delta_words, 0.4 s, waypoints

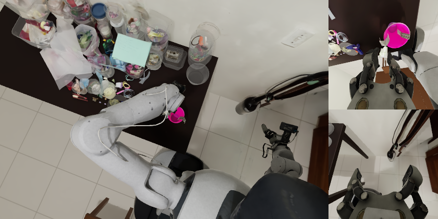R 604 959 63, 22 59 78, 96 0 -28, 121. L 23 912 160, 0 100 0, 80 0 -60, 20. Camera 1151, 0 99 17, 100 0 0

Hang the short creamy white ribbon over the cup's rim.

L right 54 down 3 away 6 ccw 1 close 20
